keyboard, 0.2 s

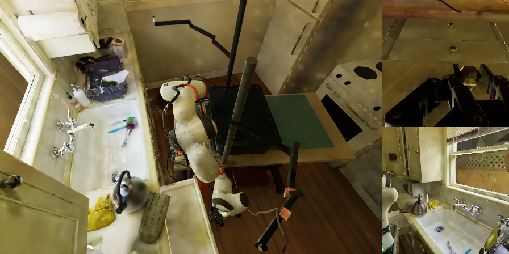R 129 1248 187, -41 91 -11, 28 1 -96, 32. Camera 1273, 0 81 58, 100 0 0

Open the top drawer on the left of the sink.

> x31
